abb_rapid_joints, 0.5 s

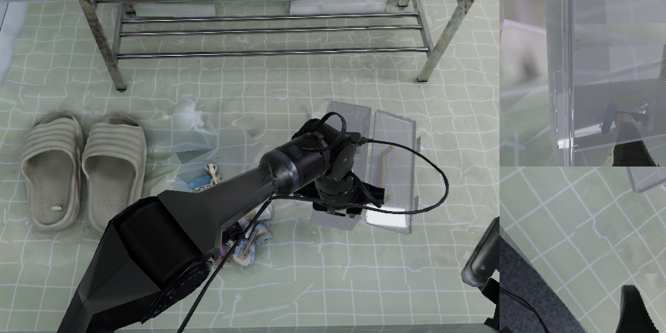R joints -3 41 -35 11 66 -61, 153 -271 161, 39 12 -91, 78 -57 26, 30. L joints -49 128 -105 -13 57 -34, 289 -113 43, -2 -28 -96, -21 -94 28, 29. Camera 9 49 761, 45 0 -89, -1 -100 0
T_ROB_R: MoveAbsJ [-3.0,40.9,-35.4,11.4,65.8,-61.4], vmax, fine, tool0;
T_ROB_R: g_MoveTo 30.4;
T_ROB_L: MoveAbsJ [-49.4,128.0,-104.6,-12.5,56.9,-34.3], vmax, fine, tool0;
T_ROB_L: g_MoveTo 29.0;

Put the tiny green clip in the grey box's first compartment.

T_ROB_L: MoveAbsJ [-47.1,122.1,-105.2,-12.4,63.6,-34.6], vmax, fine, tool0;
T_ROB_L: g_MoveTo 28.0;
